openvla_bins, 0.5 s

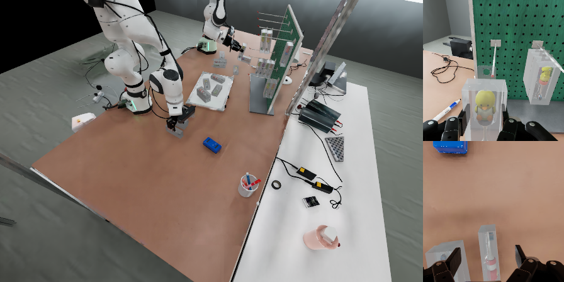R -202 -89 1023, -6 60 80, -57 63 -52, 77. L 252 -751 1381, 90 36 26, -13 78 -61, 46. Camera 876, 6 -60 -80

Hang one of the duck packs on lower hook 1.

128 128 128 128 128 128 218 128 128 128 128 127 128 16
